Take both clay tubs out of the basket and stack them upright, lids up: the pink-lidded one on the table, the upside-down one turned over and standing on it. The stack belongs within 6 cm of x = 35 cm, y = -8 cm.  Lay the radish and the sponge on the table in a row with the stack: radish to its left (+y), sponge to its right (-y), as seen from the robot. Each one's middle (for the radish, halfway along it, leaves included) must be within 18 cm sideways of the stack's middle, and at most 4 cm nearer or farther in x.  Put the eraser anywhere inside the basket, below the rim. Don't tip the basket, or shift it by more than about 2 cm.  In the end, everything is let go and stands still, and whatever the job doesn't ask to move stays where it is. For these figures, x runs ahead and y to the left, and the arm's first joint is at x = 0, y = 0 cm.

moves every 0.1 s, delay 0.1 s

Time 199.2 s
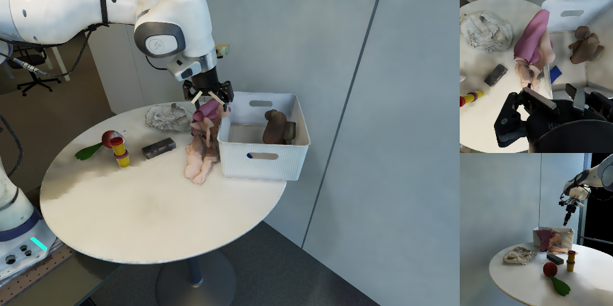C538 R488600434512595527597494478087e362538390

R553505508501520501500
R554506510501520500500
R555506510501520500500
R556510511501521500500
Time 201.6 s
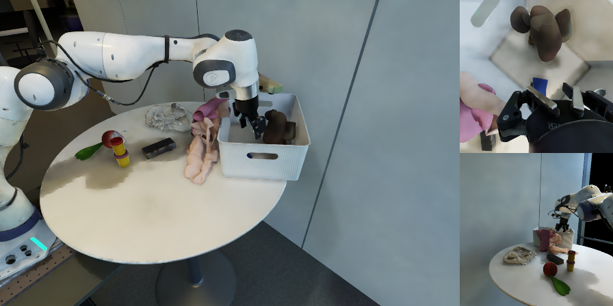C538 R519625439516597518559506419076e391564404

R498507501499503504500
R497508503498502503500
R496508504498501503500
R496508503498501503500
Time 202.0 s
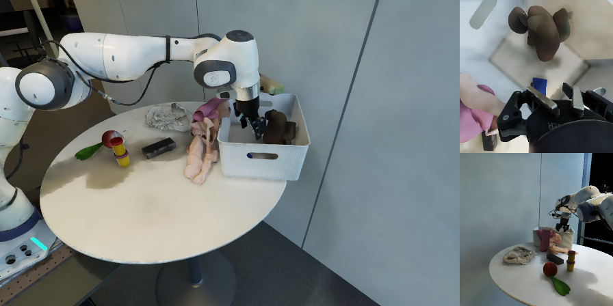C538 R520625438515597518557506418076e391565404

R497508502499502503500
R497508502499502503500
R497508502499502503500
R497508502499502503500
R497508502499502503500
R497508502499502503500
R497507502499502503500
R498505502
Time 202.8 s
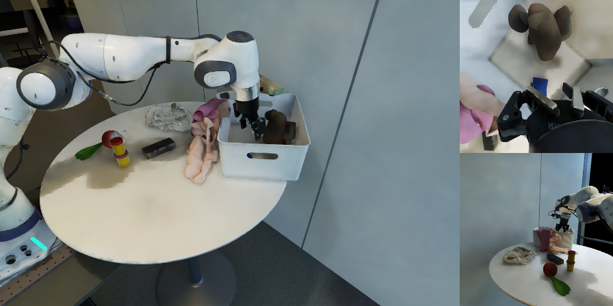C538 R519626439514597518557507418076e391566405

R499502501
hold
hold
hold
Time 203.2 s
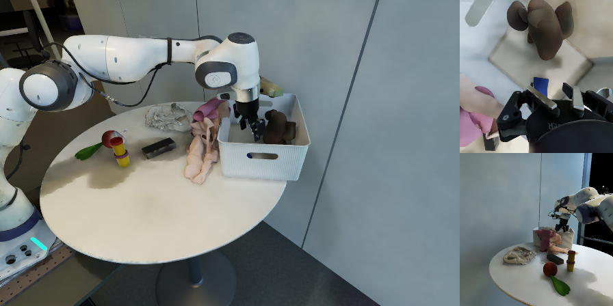C538 R519627439513598517556507418076e392567405

hold
hold
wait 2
R498514500498500503500
R496527501497500505500
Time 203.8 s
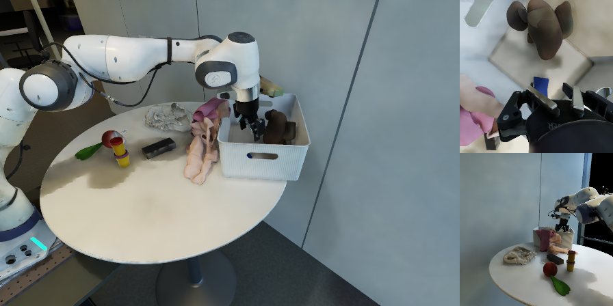C538 R518627439512598517556507417076e392567405

R496537501496500507500
R497543500495500507500
R498540500495500506500
R499534499496500504500
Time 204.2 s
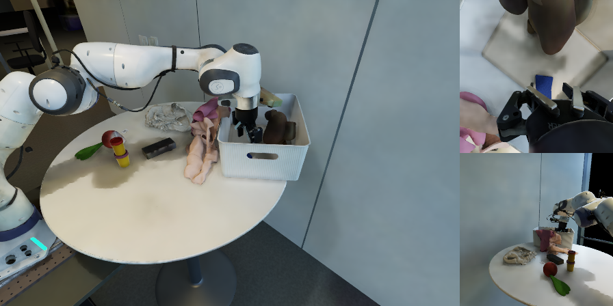C538 R516638440505599513555508417076e394571407

R501521498498500502500
R500516498
R500512499
R500511499500500500500e499504506
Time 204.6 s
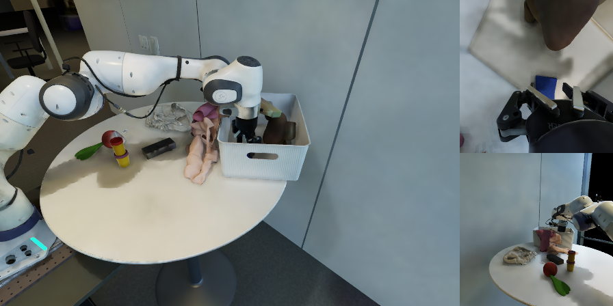C538 R515646440502599510555508417076e396576408

R500509500e499503506
R499510500
R498510500
R497511499
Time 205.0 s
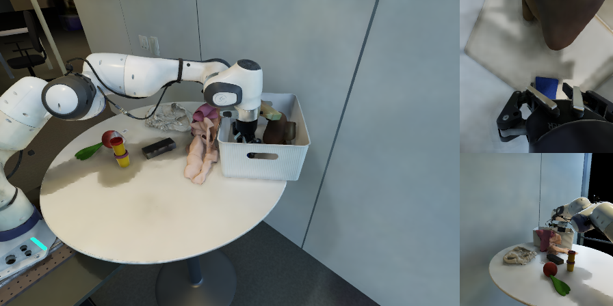C538 R515649441501599510554508416076e396577409

R498511498
R498511498
R500509498
R500507498e497499505
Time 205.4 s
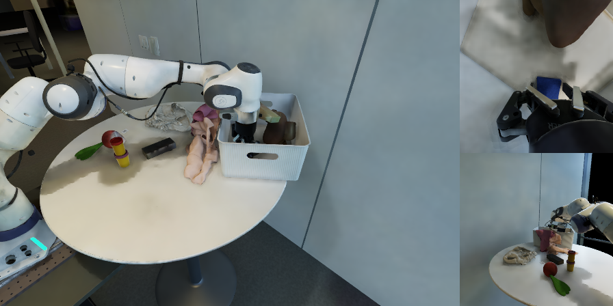C538 R514651441500600510553508416076e396578410

R501505498e497499504
R501503498e498499503
R501503498
R501503497501497499460
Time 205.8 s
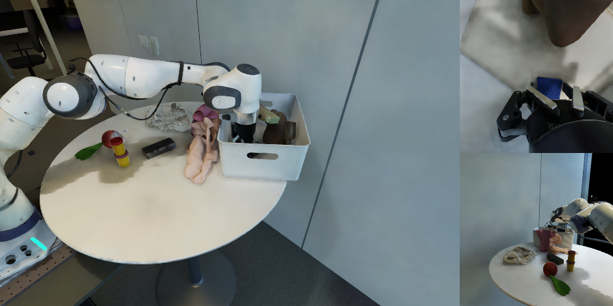C538 R514652441500600510553508415076e396578411

R502503497501497499460
R502503496501497499460
R502502497501497499460
R502502497501497499460
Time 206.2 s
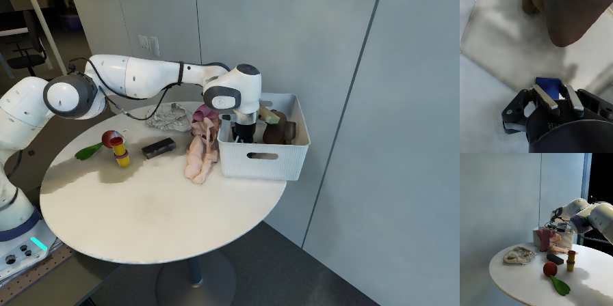C538 R514652441500600510553508415052e396578412

R502502497501497499460
R502502497501497499460
R502502497
R502502497
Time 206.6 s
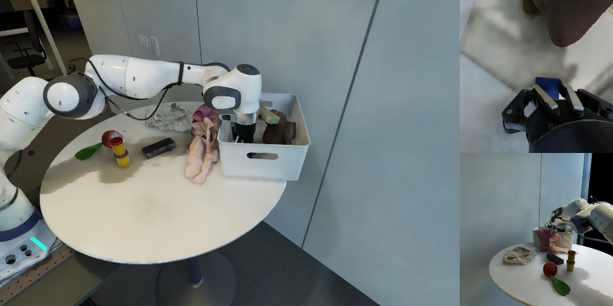C538 R514652441500600510554508416052e396578411

R501502497
R501501498
hold
hold
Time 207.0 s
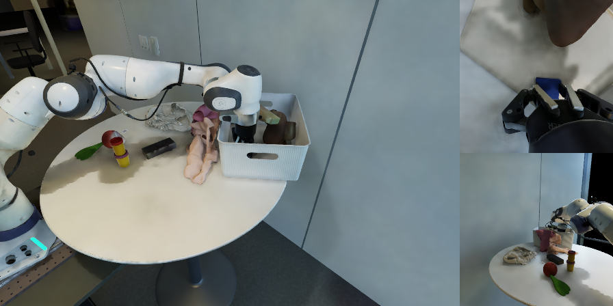C538 R514653441501599510555508417052e396578411

hold
hold
hold
hold
hold
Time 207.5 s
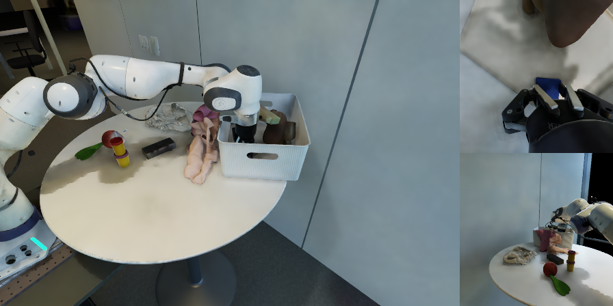C538 R515653441501599510555508417052e396578411

R498501500
R498501500
R504484498500500499490
R511468496501500498490
R512445495502500495490
R511427494503500492490
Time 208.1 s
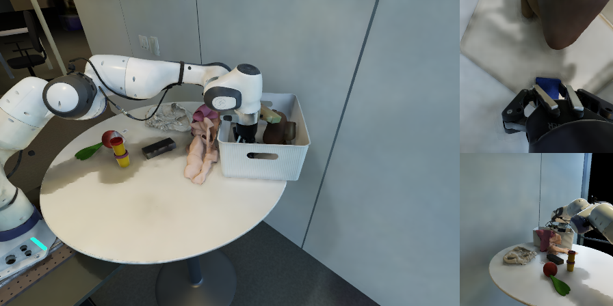C538 R517650440504599511555507417052e396577410

R504419496502495491490
R499419498501490490490
R495425499498484489490
R492434499496480489490
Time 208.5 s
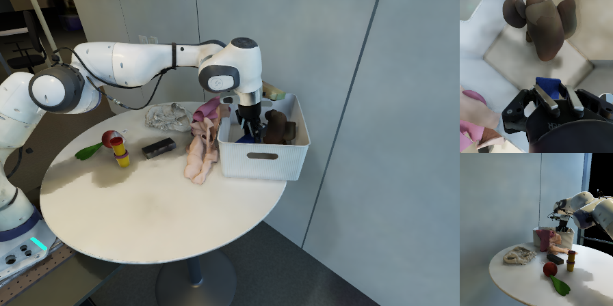C538 R521628439514598515560504420052e393570408

R489442498495478489490
R488447497495477490490
R478457494494477493490
R468465492494476495490
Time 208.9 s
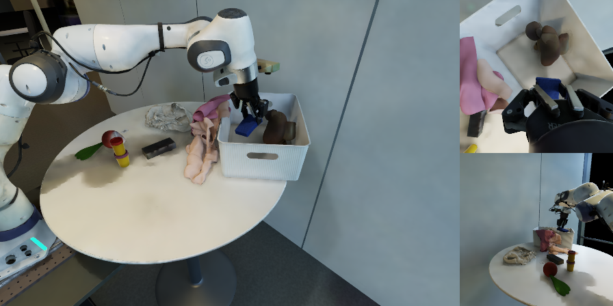C538 R520611439522596517577494436052e388562406

R457478489493477499490
R449487488493477502490
R453493489494482503490
R450496488494482504490
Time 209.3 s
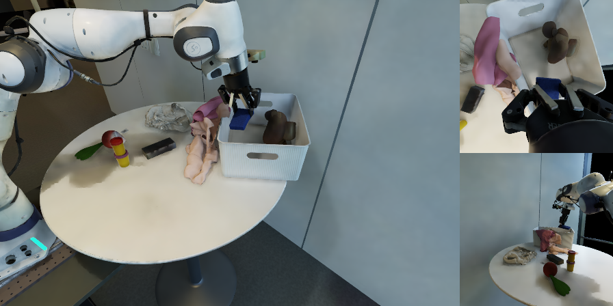C538 R511604437520597517589489456052e380554404

R447497487494482505490
R451497487494484505490
R448495486494483505490
R446494485493482505490
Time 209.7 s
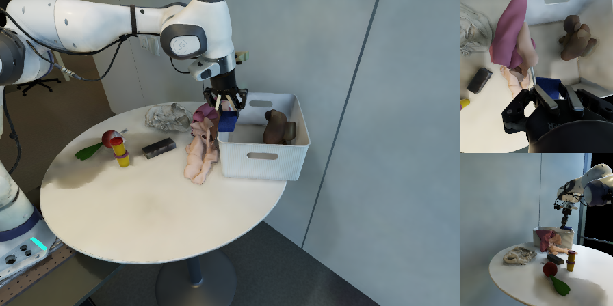C538 R499606435513598515596491474052e372547401

R450493485494484505490
R448494484494483505490
R447495482494482505490
R453495483495484504490
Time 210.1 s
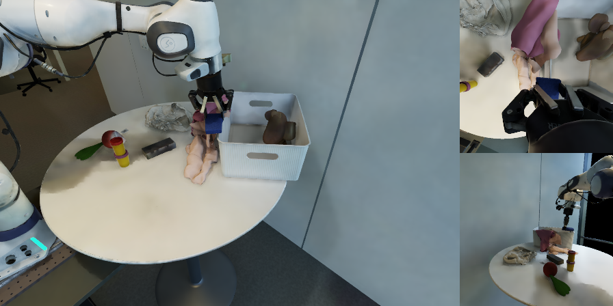C538 R486607432507599512599494492052e365541397

R451496482495483504490
R450497481495482504490
R455496482496484504490
R454498482496483503490
